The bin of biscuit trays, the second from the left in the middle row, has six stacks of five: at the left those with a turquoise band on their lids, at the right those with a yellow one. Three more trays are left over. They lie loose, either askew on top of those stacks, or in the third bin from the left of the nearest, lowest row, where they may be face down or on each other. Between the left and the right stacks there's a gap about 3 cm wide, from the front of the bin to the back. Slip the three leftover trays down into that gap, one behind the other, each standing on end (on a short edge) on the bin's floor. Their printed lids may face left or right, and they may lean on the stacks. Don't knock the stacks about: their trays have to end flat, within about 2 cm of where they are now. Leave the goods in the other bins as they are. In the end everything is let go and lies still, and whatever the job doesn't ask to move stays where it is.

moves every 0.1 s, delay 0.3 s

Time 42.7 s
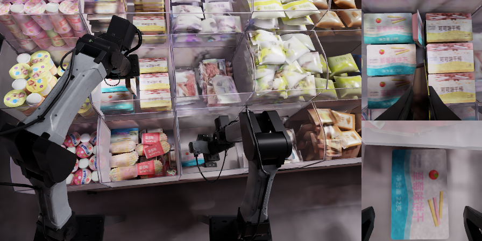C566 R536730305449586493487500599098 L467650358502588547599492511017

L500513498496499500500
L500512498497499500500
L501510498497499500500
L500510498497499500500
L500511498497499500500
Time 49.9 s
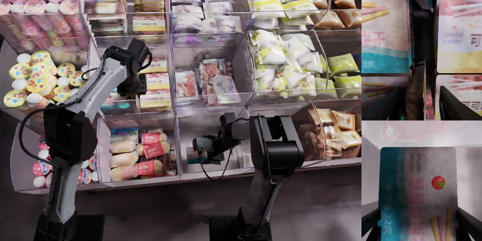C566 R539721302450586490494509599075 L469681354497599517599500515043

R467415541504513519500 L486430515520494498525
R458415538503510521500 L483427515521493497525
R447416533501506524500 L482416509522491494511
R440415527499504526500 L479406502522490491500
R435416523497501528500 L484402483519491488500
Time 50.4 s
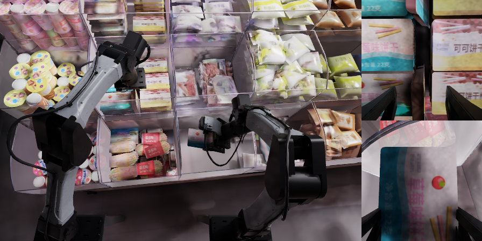C566 R535688311437577497513514598075 L469670357498596529599497515062

R431417520495499529500 L491405465515493485500
R427424515491496529500 L499419444508497483500
R425433511486493529500 L504432432503500482500
R425443505481490528500 L507448427499501482500
R427447501480487527500 L508457427497502482500
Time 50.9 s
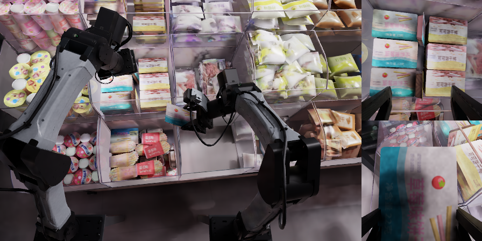C566 R514663320419558497509517598075 L464642355505588547597484521067

R446456499483489521500 L508470443497502486500
R465464498488492516500 L506479461498501490500
R485472501493496511500 L504488479499500494500
R495478503497499507500 L503493487500500496500
R498482503499499505500 L501492491501499497500
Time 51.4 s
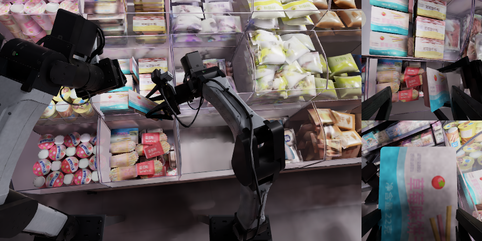C566 R482646322407527475486537592075 L465622328523587544592466520067

R499485503500499504500 L500491492502499497500
R499486503501499504500 L500490493503499497500
R498487504502500504500 L500490493503500498500
R499490503502500503500 L500489495503500498500
R500493501 L500492497
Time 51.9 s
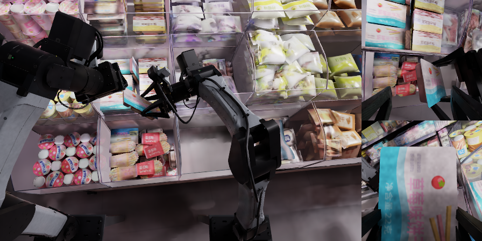C566 R480643322406521472483542589075 L466623325525588541591464521067

R501494501 L500496500
R501496500
R501498501
hold
hold
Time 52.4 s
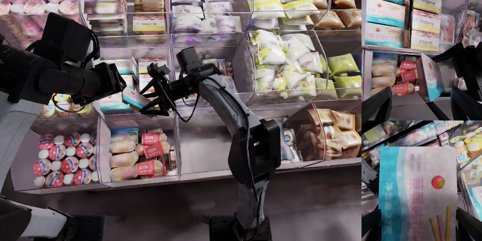C566 R479640322406519472481540590075 L466620323526586543590462521067

hold
L501501501500499499500
L503503502500498498500
L502511502498492488496
L501521500495487479500
L502528496492483471493
L501529495489480467495
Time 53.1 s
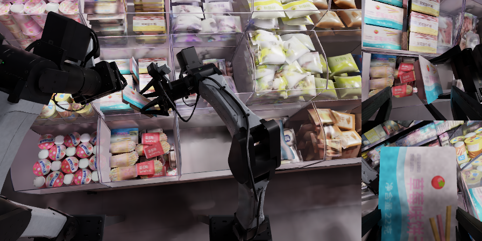C566 R479640322406519472481540590075 L466620324527585545590461521067

L510529495489486475493
L517528496490492484495
L516522498492497492493
L510518497494498497495
L505513498496499499493
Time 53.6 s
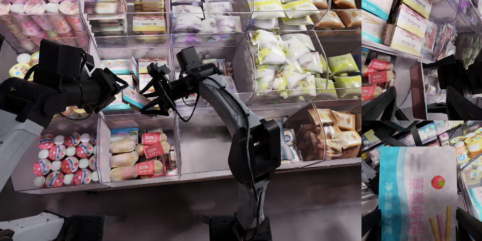C566 R479640322406519472481540590075 L468627326545574550567435536057

L502513499496499500495
L500511499496499501492
L500511499497500501494
L500511499497500501489
L500511499497500501491
